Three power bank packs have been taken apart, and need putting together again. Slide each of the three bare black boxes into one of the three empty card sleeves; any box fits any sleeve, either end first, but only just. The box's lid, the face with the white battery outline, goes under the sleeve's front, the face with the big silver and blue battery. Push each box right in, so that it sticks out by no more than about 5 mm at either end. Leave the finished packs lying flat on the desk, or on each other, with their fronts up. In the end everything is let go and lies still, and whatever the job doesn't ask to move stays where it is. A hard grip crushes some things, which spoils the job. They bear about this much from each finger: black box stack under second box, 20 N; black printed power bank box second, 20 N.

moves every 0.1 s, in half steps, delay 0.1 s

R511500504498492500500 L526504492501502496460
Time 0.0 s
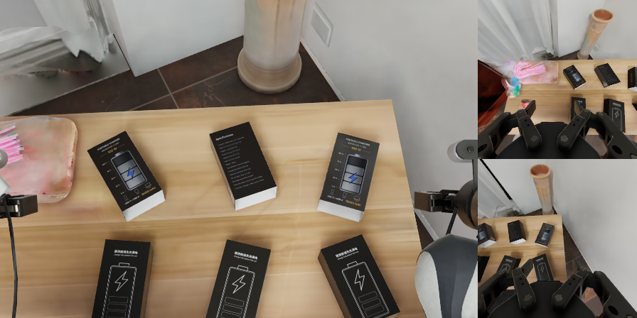C563 R587725348501589546600499500088e570677198 L405723345497587549600500505087e427679193

R521502508496484497500 L549508484499506494460
R536506504496474499500 L579512479497510491460
R546506502496470499500 L600512475497512491460
R540502501496474499500 L586506474499510492460
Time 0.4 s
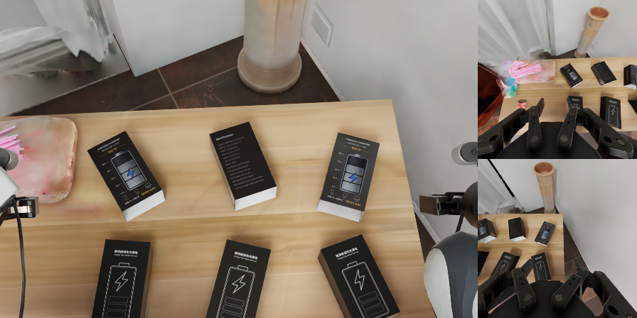C563 R590726347498589545600499507088e572676199 L411724344501588547600498501050e425679193

R535510500496472499500 L586506472499510494460
R529518499496470499500 L586506470497510491465
R527524495496466499500 L595510470497512491480
R519534495498464500500 L600514475495514491493
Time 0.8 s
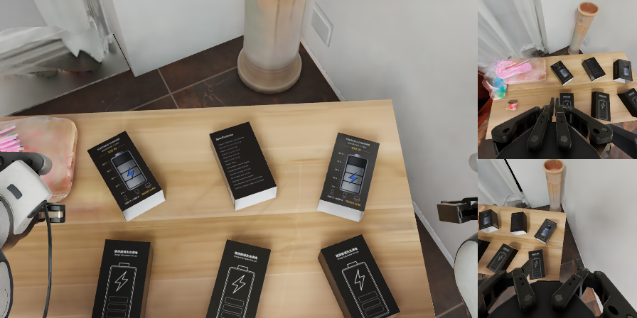C563 R596729347491589544598499521088e576675200 L423726343506589545600496494003e421680192

R511540498500464500500 L603516479493514493500
R502548500502464498500 L602520483491514492500
R498536502502474498500 L575514487493508495500
R493538503502474498500 L575516491493508495500
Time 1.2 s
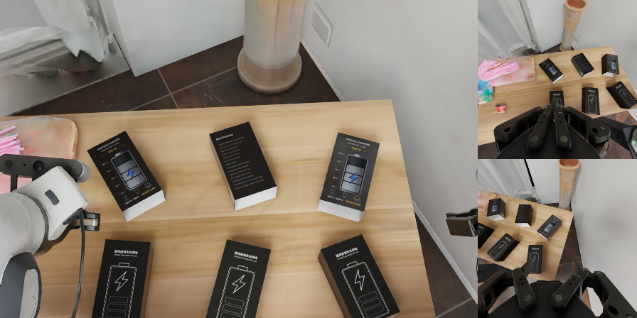C563 R598735346483590541593500537088e581674201 L438728340512590542599493486000e416680193

R491540503502472498500 L579518491493510493500
R492544501502468498500 L593518492493512491500
R493534503502476498500 L572512496497508493500
R491536505502476498500 L576514497497508493500
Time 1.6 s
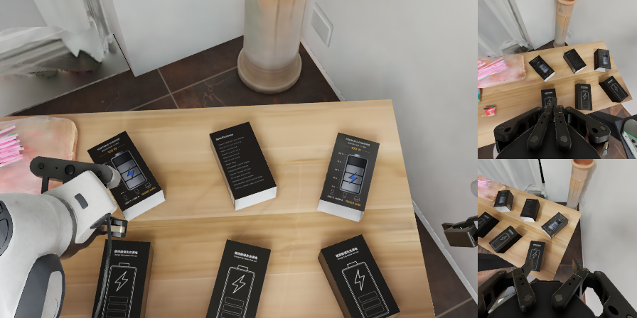C563 R597741345478589539587501549088e586674202 L448731338517591538598490480000e413678195

R489538504503472496500 L582516496495510493500
R489546502503468496500 L594518494493512493500
R491536505502476498500 L574514497495508493500
R491538505500476498500 L576516497495508493500
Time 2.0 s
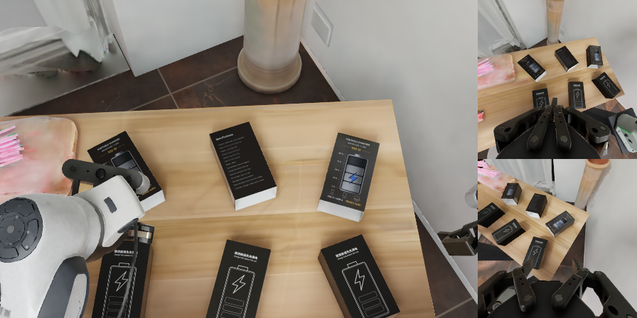C563 R595747344473589536580500560088e590673204 L459734337521591535596488474000e410675199

R491540505500472498500 L582516498493510493500
R489546504501468496500 L594520496493512493500
R493536505502476498500 L573514499495508493500e510466538
R493536505500476498500 L577518499495510493500
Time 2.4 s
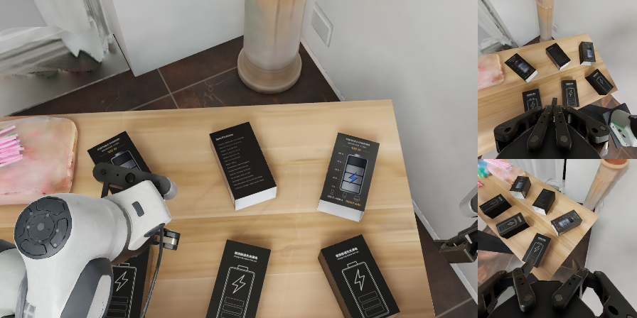C563 R594752344468590531571501570088e594672207 L470738336525592531594485469000e408670204

R493538505500472498500 L579520500495514493500
R493542505501468496500 L592526498495518493500
R495546507501466496500 L600532497493520493500
R495546507501464496500 L602536497493520493500
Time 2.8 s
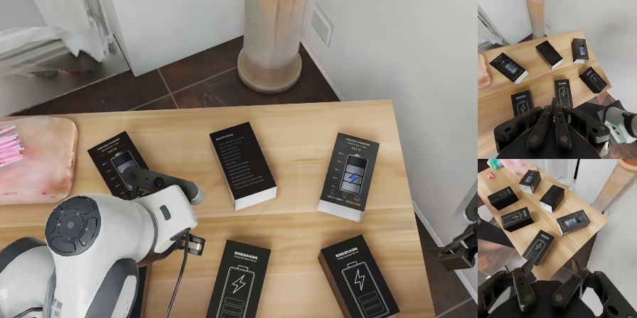C563 R592758343464589526561501579088e599670211 L480742335529592527592482464000e408665210

R497546508498464498500e549482555 L602540497493520493500
R497546508498464498500 L600542499493520493500
R496548510498464498500 L600544499493520493500
R496548510501464496500 L597546501493520493500
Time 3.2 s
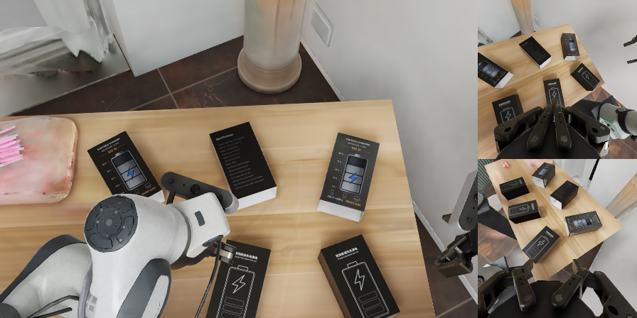C563 R590765343459589519546502589088e604668217 L494749333534592522588478457000e410659221

R497550508501464496500 L597548501493520493500
R497550508501464496500 L595552500493520493500
R497550506499464496500 L595554500493518493500
R499550508499464496500 L593556502493518493500
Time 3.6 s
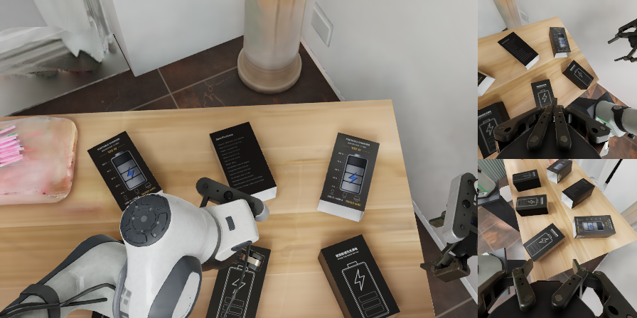C563 R588773342456589512530502595088e610666226 L506757332538591516583474450000e414653234

R499550508499464494500 L591560502493518491500
R499552508501464494500 L589560503493518491500
R499552508501464496500 L586564505493518493500
R497550506501464496500 L582566506493518493500
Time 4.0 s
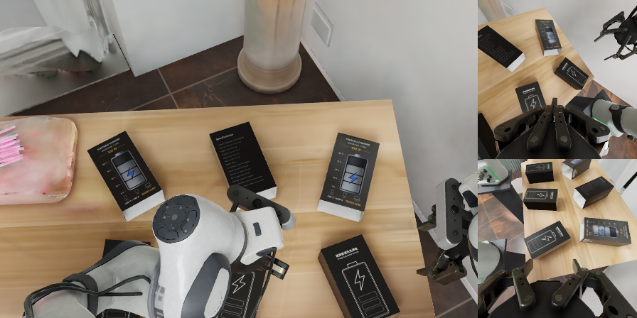C563 R586780342455589503513503599088e613664235 L518766330541591509578470445000e422650248

R497550508501464496500 L582568508495518493500
R495548507501466496500 L578572509495518491500
R495550507501466496500 L576574509495516491500
R495548507500466498500 L571576510495516493500
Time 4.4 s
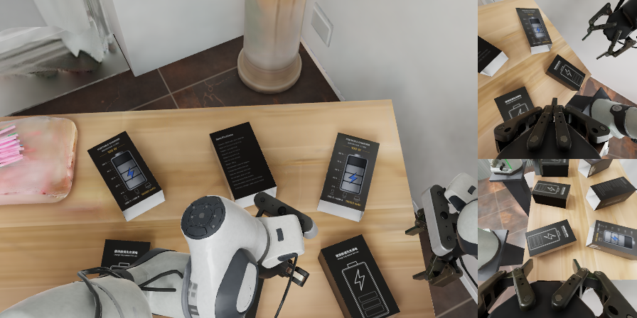C563 R584787342455589495495503600088e616662245 L528776329544590502572466439000e432650261

R501534508500474498500 L553554511497512495500
R501532508501476496500 L549550513497512493500
R501528506501478496500 L543542510497510493500
R499528504502478498500 L539540507499510494500
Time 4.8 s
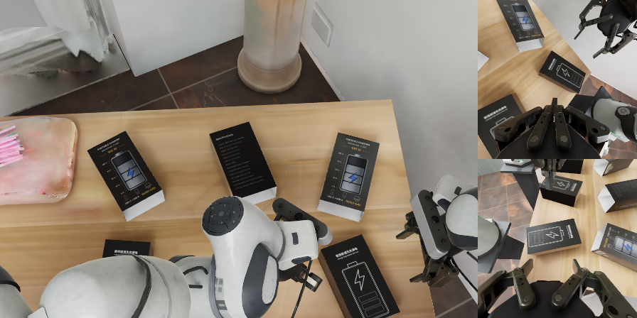C563 R583793341456589489482503598088e617662254 L536787329546589497567463436000e442653271

R499526504502480498500e508504538 L536536504499510494500
R499522504502482498500 L532530504499508494500
R499518506502486498500 L528524505499506496500
R499514506502488498500 L526520504501506496500
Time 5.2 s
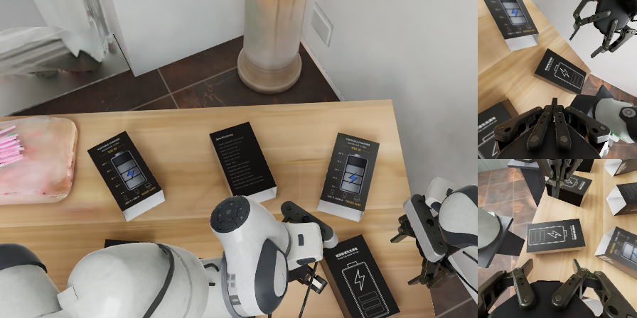C563 R582797341456589485473503596088e618662259 L539793329546588493564461434000e447656276

R499512506502488498500 L524516502501506496500
R499512506502490498500 L522514502501506496500
R499512506502490500500 L520514501499504496500
R499512506502490500500 L518514501499504494500
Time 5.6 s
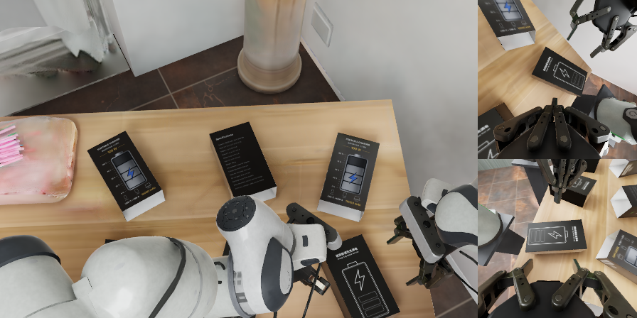C563 R581798341457588483469503595088e618662262 L541796329546588491562461433000e449658279

R499510506502492500500 L516510501501504494500
R501506506502494498500 L514504500
R501502506 L511500504
R503502507 L509496506
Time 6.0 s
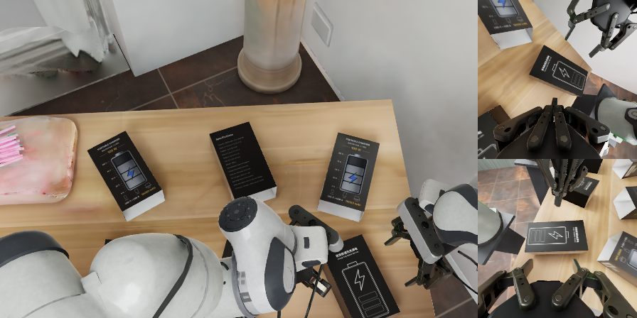C563 R580799341456588482467503594088e619663263 L542798329547588490561460432000e451659281

R503502507 L509494506
R503502507 L507494505
R503502507 L506496503
R501500504 L504498503
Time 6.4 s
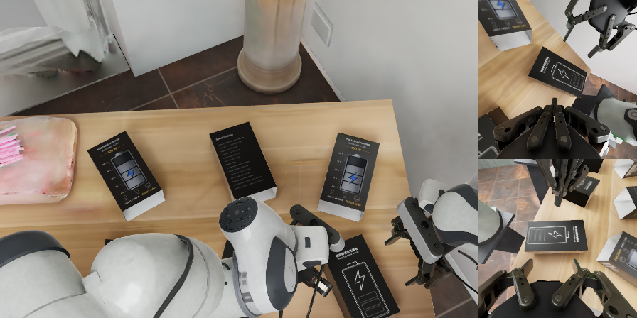C563 R581799341457589482466503594088e619663263 L543797329548587490560460431000e451659281

hold
hold
hold
hold
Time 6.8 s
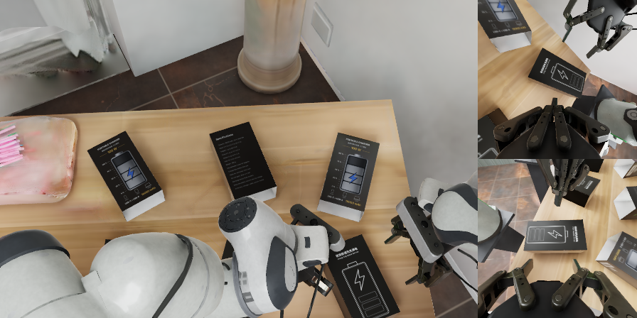C563 R581799342458589482465502594088e619663264 L543797329548587491560459431000e451659281

hold
hold
R501516492500498500500 L507514495
R502530486502496498500 L513526494498498500500
R494548489502496502500 L511548496
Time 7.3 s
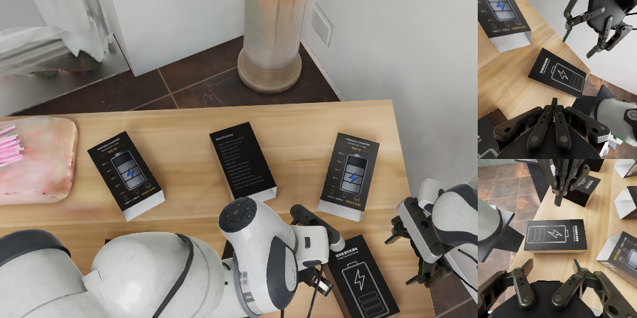C563 R581800341458589482465502594088e619663264 L544798329549587491560459431000e451659282

R483560491503498507500 L508564499
R477564494501502506500 L507572505
R472564495499504504500 L509572508
R467550492497504504500 L516558511
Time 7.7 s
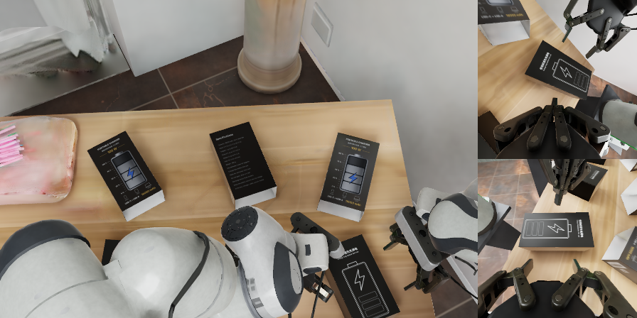C563 R582809341458589483464501593088e621665270 L544806328549587490561459432000e455663286

R461540489499504506500 L523544510
R459522489497504504500 L525524510502498502500
R460508487498506502500 L523512510501498504500
R458500485497506504500 L523502510
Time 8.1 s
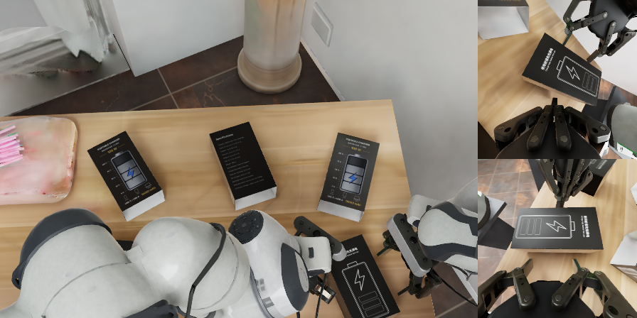C563 R579814339459589482463502593088e621666275 L547813329548587490561458432000e460668292

R458498483497506504500e514508490 L523496508
R456498482497504508500 L523490510502500502500
R452496482496504510500 L521488510502500500500
R451490479494504513500 L515482507
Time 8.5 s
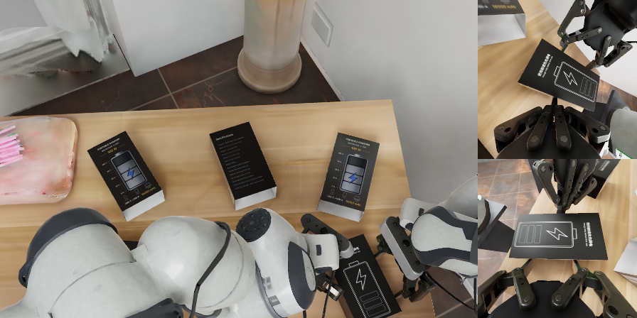C563 R577815338459589481463503593088e621666276 L551812330549587491561458432000e461669292

R444486470491504515500 L515472507
R447474468493504515500 L513460504
R447462466493502515500 L511446504
R447444466493502515500 L512426502
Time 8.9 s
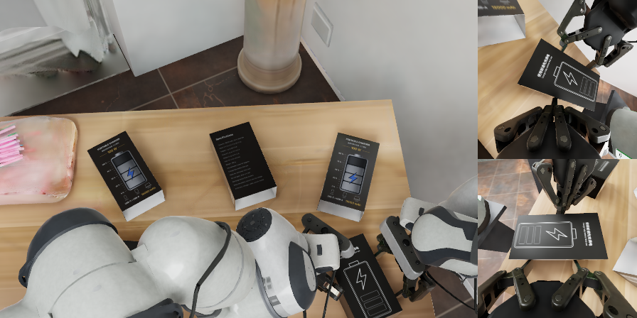C563 R577814338459589481463503593088e621666274 L551812331549587491561458432000e461669292

R447432466491502515500 L510408502
R445444464491502515500e518504442 L508416501
R443462464489504516500e519510459 L506430501
R441480463489504516500 L504448501
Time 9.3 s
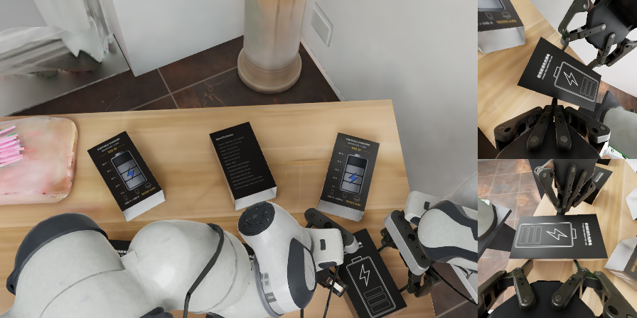C563 R577807338460590482463502593088e620664268 L552805331549586490561458432000e459666289

R439488463491504517500 L502464500
R439488465491504517500 L504470503
R439488467491504517500 L504472503
R441486467491504517500 L505472505
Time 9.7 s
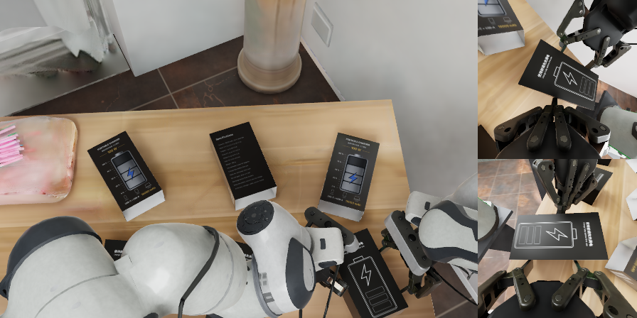C563 R577806338460590481463503593088e620664267 L552803330550586490560458432000e457664288

R440486469491504517500 L505472505
R425478475492512523500 L497466508503502505500
R410472480493522529500 L488460508505506507500
R398466482492532533500 L475456516507512509500
R389464485494538535500 L466452518508516512500
R382468490495546538500 L457456525510524510500
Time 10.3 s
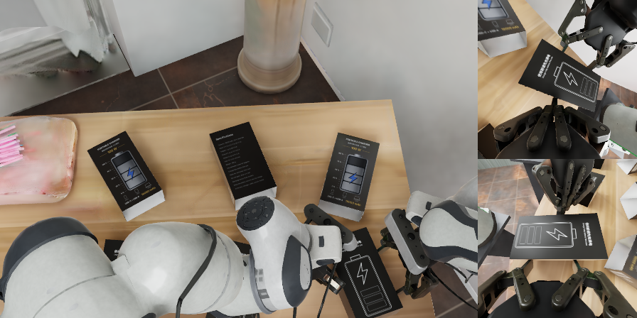C563 R575805338456588483470503595088e621664266 L549803332547588490558461429000e456664287

R377470495495550538500 L452460530512530510500
R376478501495552538500 L461478536515530509500
R377484507493552537500 L471494540515532507500
R394482504494538533500 L488496524509524506500
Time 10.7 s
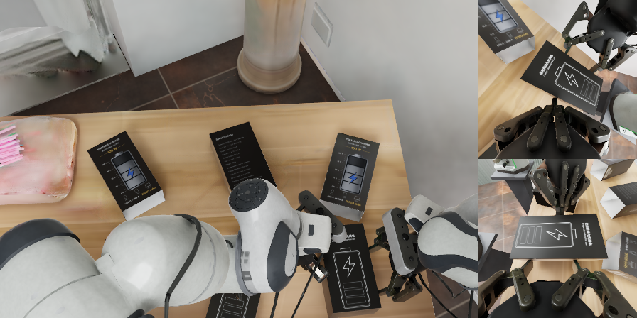C563 R567805339446584494491502600088e624666263 L541801339541591491551468420000e454662286

R406484506495532532500 L499500518507520505500
R413486509497528530500 L509504518508518503500
R426490519497522528500 L519506520506514503500
R432492527498514526500 L525510521503510505500
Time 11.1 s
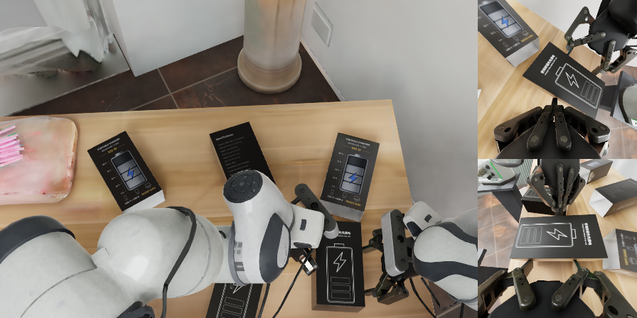C563 R563807339441581501505502600088e627669263 L537803343539592492545473415000e453663288

R438490530498510524500 L527510517501508504500
R440488530498506522500e551554519 L530508515501506504500
R440486530500504522500e550552515 L530504511
R440484528500504522500 L529502509499502504500
